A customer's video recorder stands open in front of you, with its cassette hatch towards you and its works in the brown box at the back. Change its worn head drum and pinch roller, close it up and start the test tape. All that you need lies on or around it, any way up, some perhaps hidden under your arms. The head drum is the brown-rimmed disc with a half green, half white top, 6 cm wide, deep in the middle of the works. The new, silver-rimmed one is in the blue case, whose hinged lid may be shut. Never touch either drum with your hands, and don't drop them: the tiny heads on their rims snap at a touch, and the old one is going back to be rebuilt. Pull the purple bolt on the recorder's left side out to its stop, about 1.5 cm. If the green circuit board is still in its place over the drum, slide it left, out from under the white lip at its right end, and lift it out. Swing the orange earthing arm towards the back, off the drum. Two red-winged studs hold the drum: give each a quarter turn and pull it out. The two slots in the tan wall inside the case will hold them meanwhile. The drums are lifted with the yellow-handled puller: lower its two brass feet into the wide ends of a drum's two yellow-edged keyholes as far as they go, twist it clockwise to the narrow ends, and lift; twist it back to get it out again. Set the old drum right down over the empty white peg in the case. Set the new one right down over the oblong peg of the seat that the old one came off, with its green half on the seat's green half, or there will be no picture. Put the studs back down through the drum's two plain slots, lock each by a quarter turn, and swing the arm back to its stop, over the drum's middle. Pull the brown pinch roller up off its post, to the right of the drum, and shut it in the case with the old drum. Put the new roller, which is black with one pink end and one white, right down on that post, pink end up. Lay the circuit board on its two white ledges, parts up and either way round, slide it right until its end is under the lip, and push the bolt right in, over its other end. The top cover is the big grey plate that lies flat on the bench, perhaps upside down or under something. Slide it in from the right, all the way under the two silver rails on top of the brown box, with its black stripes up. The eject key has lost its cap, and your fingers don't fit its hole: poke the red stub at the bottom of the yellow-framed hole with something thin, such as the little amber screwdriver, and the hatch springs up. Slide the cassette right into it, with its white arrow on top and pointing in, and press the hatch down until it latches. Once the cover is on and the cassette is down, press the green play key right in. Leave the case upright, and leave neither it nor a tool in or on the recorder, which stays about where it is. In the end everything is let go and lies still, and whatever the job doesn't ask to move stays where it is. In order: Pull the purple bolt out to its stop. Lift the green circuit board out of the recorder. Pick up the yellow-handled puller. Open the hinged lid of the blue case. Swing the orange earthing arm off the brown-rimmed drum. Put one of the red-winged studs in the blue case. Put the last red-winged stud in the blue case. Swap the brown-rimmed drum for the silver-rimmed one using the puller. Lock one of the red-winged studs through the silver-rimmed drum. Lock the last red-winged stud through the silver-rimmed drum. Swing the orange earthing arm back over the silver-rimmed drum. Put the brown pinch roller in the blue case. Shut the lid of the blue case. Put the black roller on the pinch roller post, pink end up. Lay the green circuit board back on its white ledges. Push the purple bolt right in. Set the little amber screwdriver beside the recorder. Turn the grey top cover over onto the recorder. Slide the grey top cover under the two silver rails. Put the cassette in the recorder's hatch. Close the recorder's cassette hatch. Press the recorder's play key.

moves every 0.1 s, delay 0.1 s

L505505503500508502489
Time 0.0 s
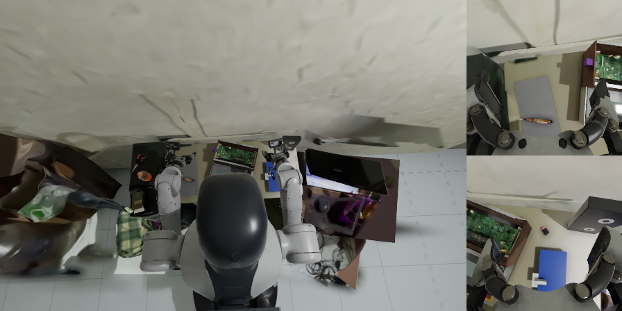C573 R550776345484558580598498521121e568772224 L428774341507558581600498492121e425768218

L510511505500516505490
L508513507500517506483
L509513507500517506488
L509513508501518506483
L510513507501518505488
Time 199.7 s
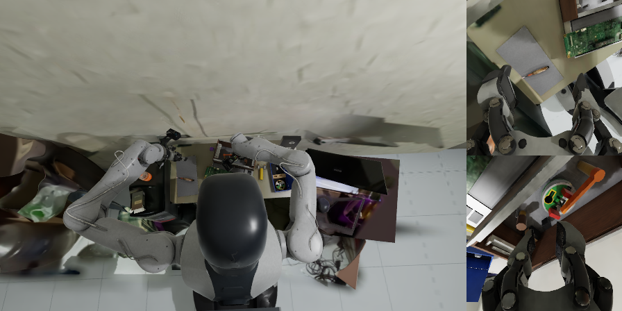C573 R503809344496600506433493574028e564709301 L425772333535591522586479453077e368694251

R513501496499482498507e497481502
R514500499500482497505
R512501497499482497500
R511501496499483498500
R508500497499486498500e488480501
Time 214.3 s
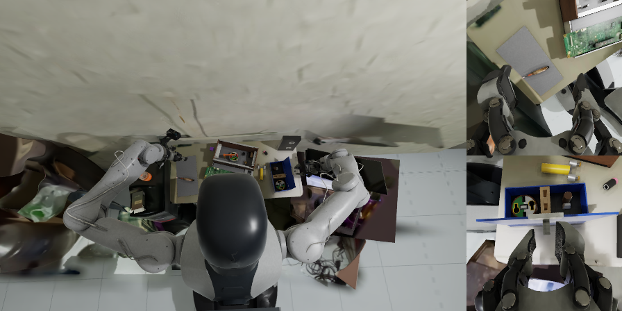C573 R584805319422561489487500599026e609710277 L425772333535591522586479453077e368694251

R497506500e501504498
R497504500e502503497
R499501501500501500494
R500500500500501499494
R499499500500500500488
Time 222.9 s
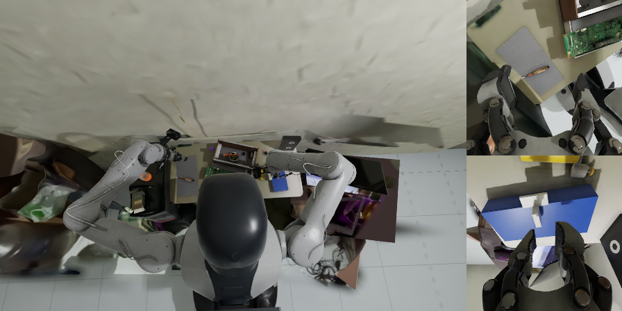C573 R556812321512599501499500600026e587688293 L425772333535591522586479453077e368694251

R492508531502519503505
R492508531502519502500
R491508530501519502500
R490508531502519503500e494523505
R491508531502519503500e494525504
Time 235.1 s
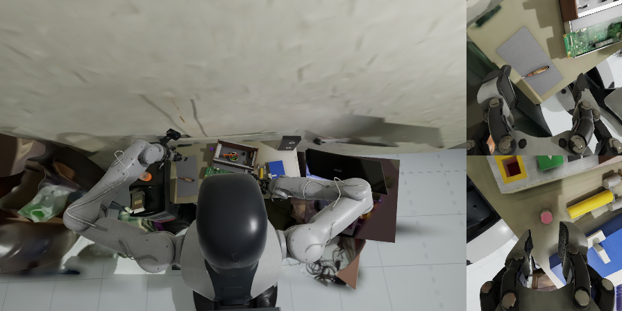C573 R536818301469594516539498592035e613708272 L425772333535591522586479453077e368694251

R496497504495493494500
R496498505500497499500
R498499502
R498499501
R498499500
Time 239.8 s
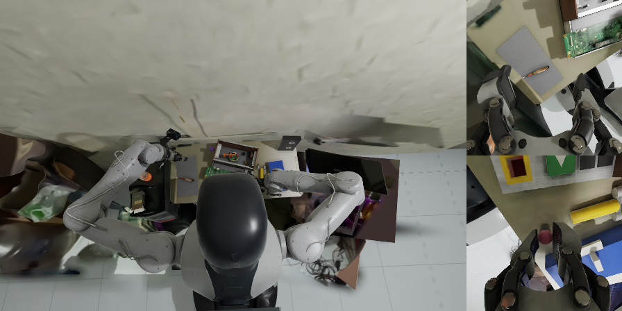C573 R534817302476597506530501595018e608709279 L425772333535591522586479453077e368694251

R485447528502494501490e503487498
R482466533502493501490e494495507
R481483536503493502490
R481493533502492501490
R487495522501495501490
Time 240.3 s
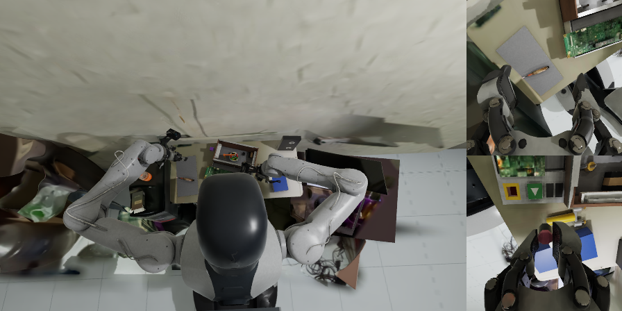C573 R528800315475597504519500598018e606703281 L425772333535591522586479453077e368694251

R486497523501495500490
R483498528501493500490
R478498534501492501490
R486499522501495501490
R487505521501496500490
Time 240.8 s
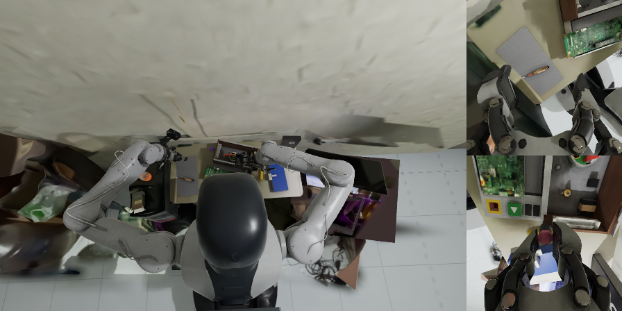C573 R521799328474597502508500600018e596703289 L425772333535591522586479453077e368694251

R484512524500494500490
R482513527501493501490e475517513
R488508516501496501490e485514507
R492512507
R495516505500498501490
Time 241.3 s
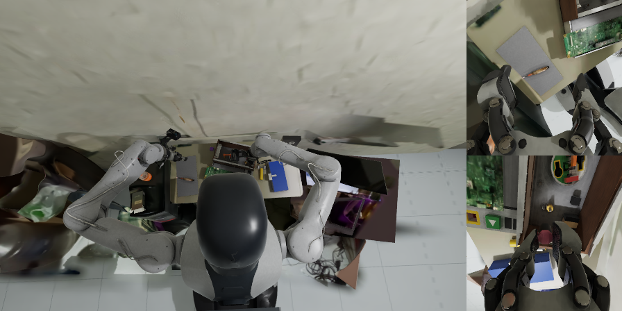C573 R515804337474597501500499600018e588708294 L425772333535591522586479453077e368694251

R496516504
R497513503
R496511502
R497509502
R497507501
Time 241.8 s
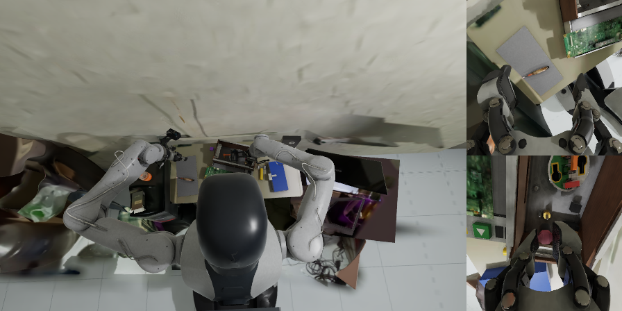C573 R514811339474596500498500600018e584712295 L425772333535591522586479453077e368694251

R498506502500499500490
R498505502
R497505502
R497504501
R498502501
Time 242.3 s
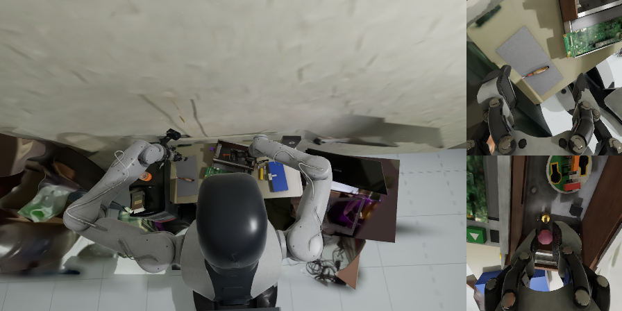C573 R514814340474597500498500600018e582714296 L425772333535591522586479453077e368694251

hold
R498499501
R498499500
R498499500
hold
R498505500500499498506
R498511501500498495500
R499512500500499496500
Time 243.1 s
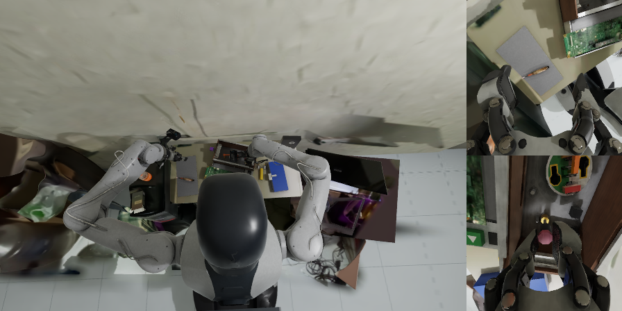C573 R513816340476597499497500600018e581714296 L425772333535591522586479453077e368694251

R500509499
R501511500
R501514501
R500513500
R499510499
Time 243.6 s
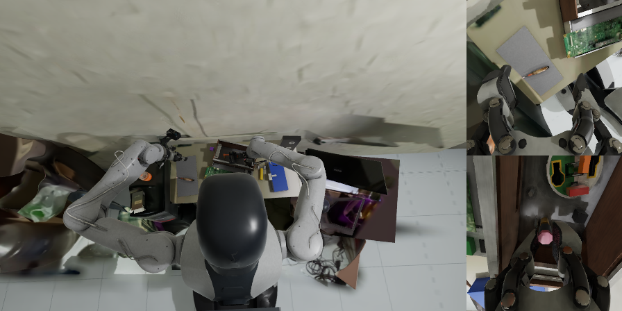C573 R513822340478598499496500600018e577717297 L425772333535591522586479453077e368694251

R499505500500500500514
R499501500500500500508
hold
hold
hold
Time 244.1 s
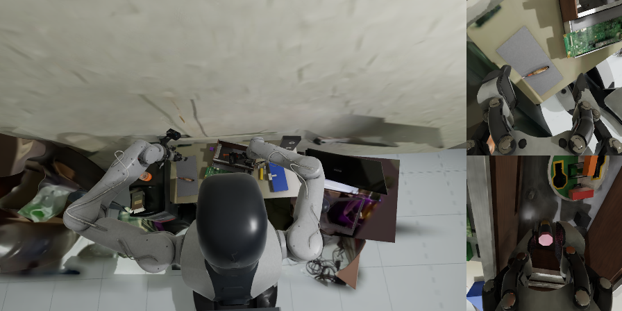C573 R513824340478598499496500600027e577718297 L425772333535591522586479453077e368694251

hold
R501486500
R503471500
R502477503
R502491504e506500498
Re503505498
hold
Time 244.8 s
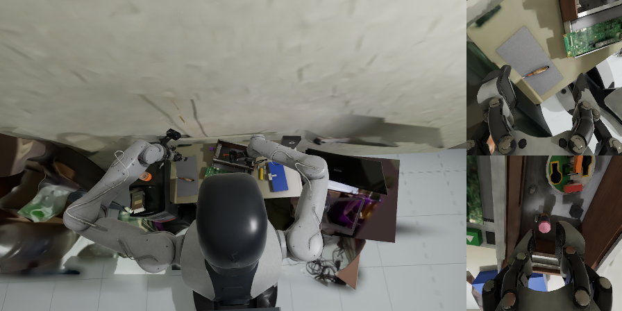C573 R513816340478598500496500600026e579715296 L425772333535591522586479453077e368694251

hold
hold
hold
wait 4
R499478499500500500511
R499455498500500500511
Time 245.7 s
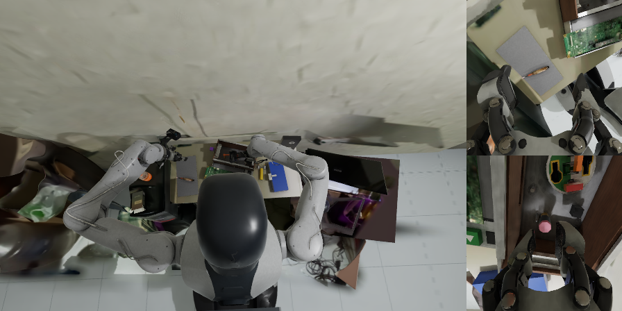C573 R514815339479598499496500600028e580715296 L425772333535591522586479453077e368694251

R486458494501503499536
R476475488501505497530
R472486480499504496519
R470492480499505496515e482504506
R468497480500505495512e478509506
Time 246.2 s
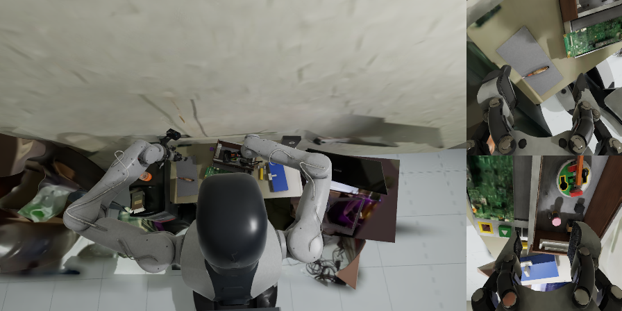C573 R506802334484599500504501600067e579708297 L425772333535591522586479453077e368694251

R466500476499506495507
R477500483499503498500
R477500484499503497511
R474500482499506495511
R468499478499505496507
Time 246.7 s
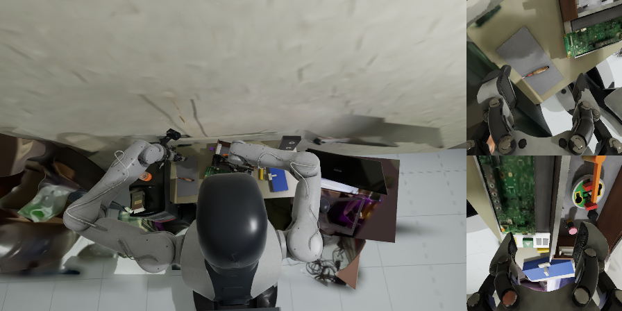C573 R495801325493600500515501599082e569711300 L425772333535591522586479453077e368694251

R478500485500503497500
R484505489500502498505
R487509491500502498505
R489511491499502498500
R491509493
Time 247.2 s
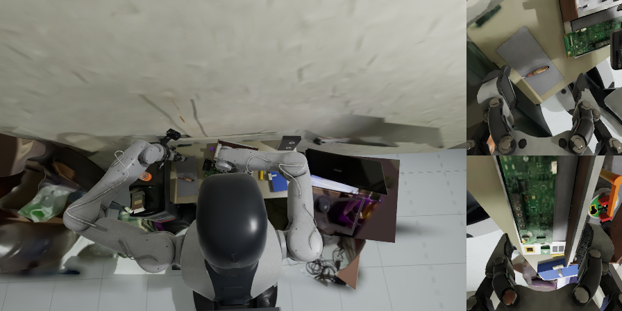C573 R485803319497600500521500598090e558713301 L425772333535591522586479453077e368694251

R493507494e488498500
R494506495500501499500e489496501
R496504498
R495504498501501499500
R494504497
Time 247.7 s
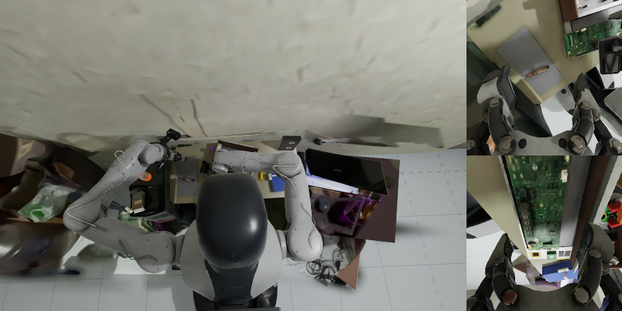C573 R482807317499600500523500597091e554714301 L425772333535591522586479453077e368694251

R494505496500501499500
R496503498
R499501499
hold
hold
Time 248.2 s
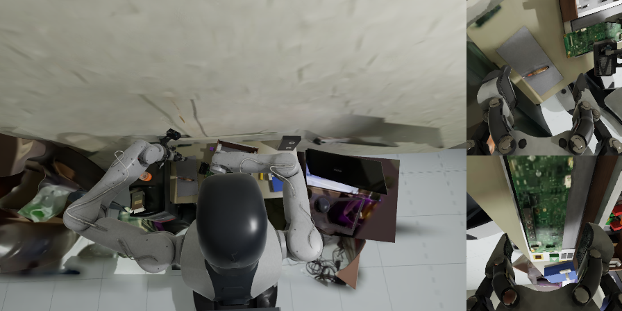C573 R481808316500600500523500597091e551715300 L425772333535591522586479453077e368694251

hold
R500511499
R500519499
R500521498
R499517499
R499513499
R499507499
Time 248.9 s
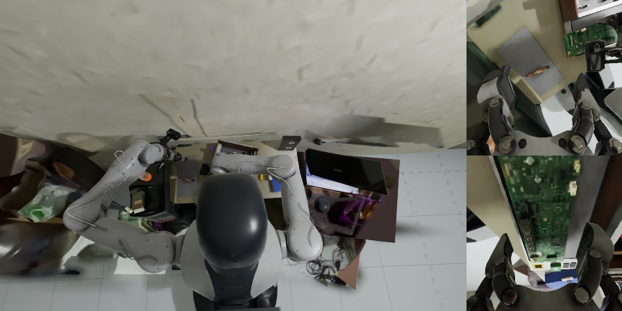C573 R481815316500600500524500597091e550719300 L425772333535591522586479453077e368694251

R499506499
R499507500
R500508500
R499507500
R499507499
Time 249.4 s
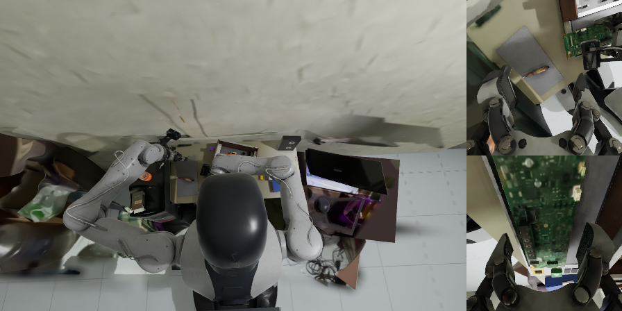C573 R481819316500600500524500597091e549720299 L425772333535591522586479453077e368694251

R499507499
R499505500
R499502500499500500460
R499500500500500500460
R499500500500500500460
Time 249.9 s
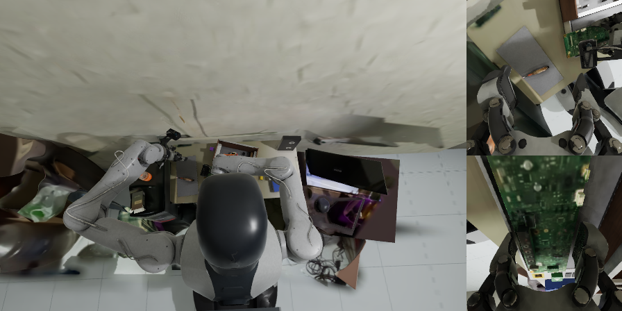C573 R481821316500600500524500597076e548722299 L425772333535591522586479453077e368694251

R499500499500499500460
R499500499500499500460
R500500499500500500460
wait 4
R500483501
R500465501
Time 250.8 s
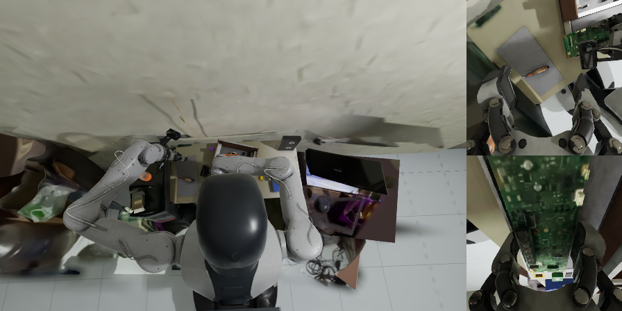C573 R481820315501600499524500597074e549721299 L425772333535591522586479453077e368694251

R502449510501500502490
R505444517501500503490
R511461527502500504490
R514480534502500505490
R518490535501501504490
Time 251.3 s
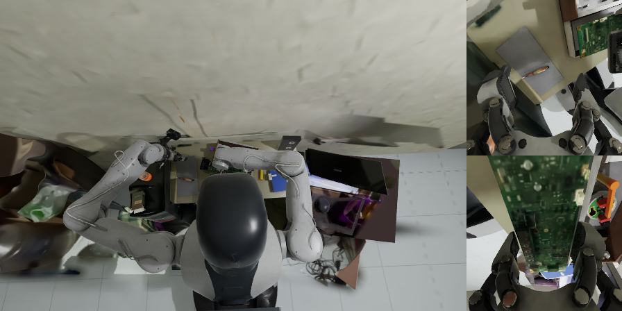C573 R484801321497600500522501598074e556710301 L425772333535591522586479453077e368694251

R511493524501502503490
R511496525502501503490
R513498530501500504490
R517498535501501504490
R512498526502501503490
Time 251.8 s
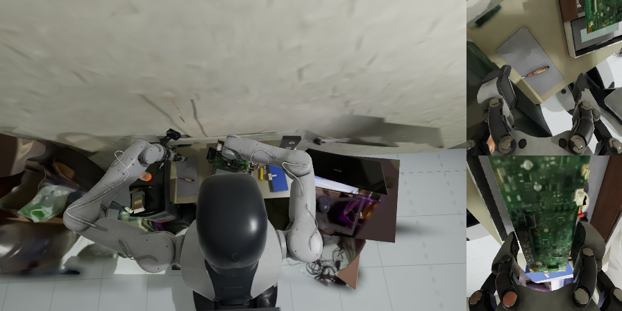C573 R490799335491600501522501598074e562710301 L425772333535591522586479453077e368694251

R509502520501501502490
R507506516500500502490
R508507515501501502490
R506506512
R506504510
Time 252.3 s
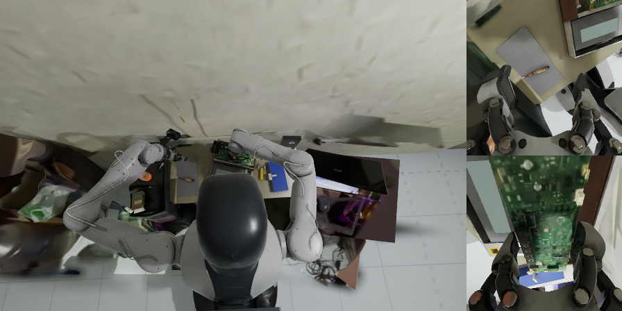C573 R495801343487599503522500598074e564711301 L425772333535591522586479453077e368694251

R504503508e502507499
R502503506500500501490e502507499
R501503505
R503502507
R503502507500500501490
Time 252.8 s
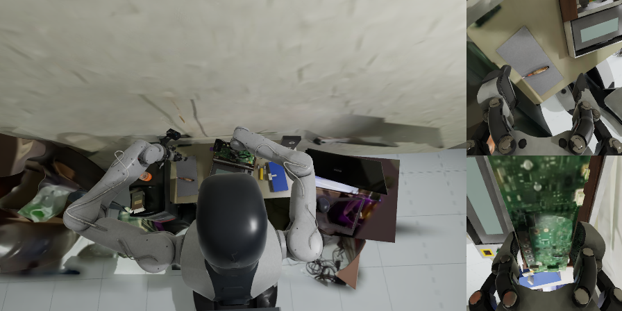C573 R497803347486599503522500597074e564713300 L425772333535591522586479453077e368694251

R501501505
R500500503
hold
hold
hold
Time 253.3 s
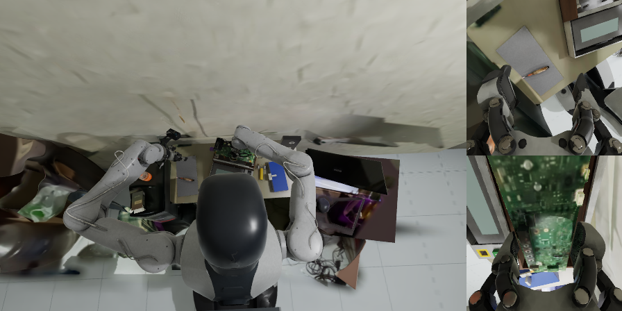C573 R497803348486599503522501597074e564714300 L425772333535591522586479453077e368694251

R498507501501501501490
R498514501
R499516499
R500514500500501500490
R499511500
R500510500
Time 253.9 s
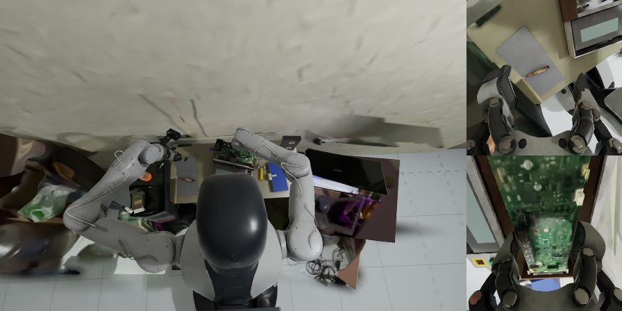C573 R497809349485599504523500597074e563717300 L425772333535591522586479453077e368694251

R504507499500500499490
R508505498500500497490
R507506498499500495490
R504507500498500493490
R499507499498500493490
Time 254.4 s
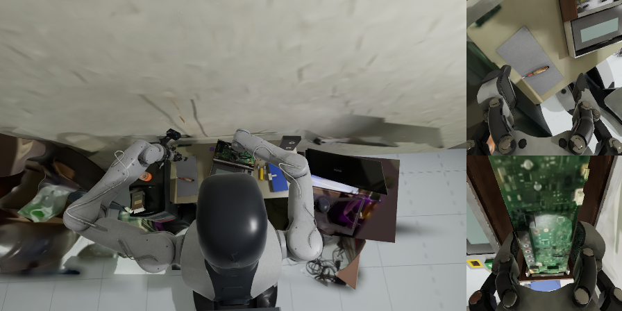C573 R499813348490599503524499597073e561718300 L425772333535591522586479453077e368694251

R498506500499500494490
R498506499499500495490
R499505499499500496490
R500503499
R502501499
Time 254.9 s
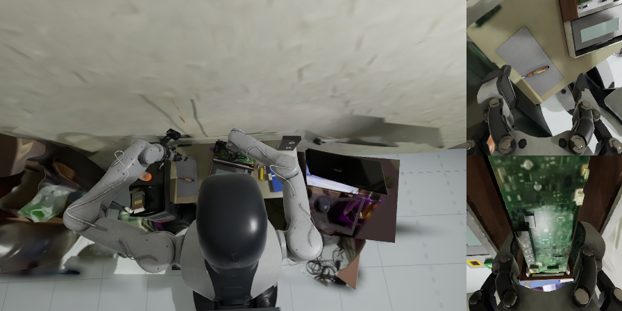C573 R499815348499600501523499597073e553720299 L425772333535591522586479453077e368694251

R504500499
R505500499
R504500500500500499514
R502500500500500499512
R502500501500500500510
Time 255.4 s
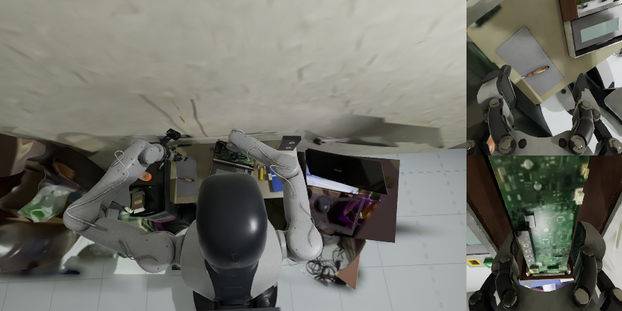C573 R499816348499600501523499597078e554720299 L425772333535591522586479453077e368694251

hold
hold
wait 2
R501491500
R500482500
R499477501
